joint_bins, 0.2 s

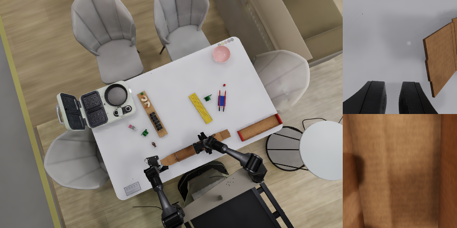R joints 35 114 -78 2 54 -54, 313 -64 14, 0 8 -100, 100 -2 0, 67. L joints 3 95 -65 -9 62 22, 309 289 94, 3 -9 -100, -27 -96 8, 8. Camera 401 135 1497, 13 -5 -99, -42 -91 -1

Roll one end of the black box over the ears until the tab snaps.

128 128 128 128 128 128 198 134 132 129 127 126 111 18
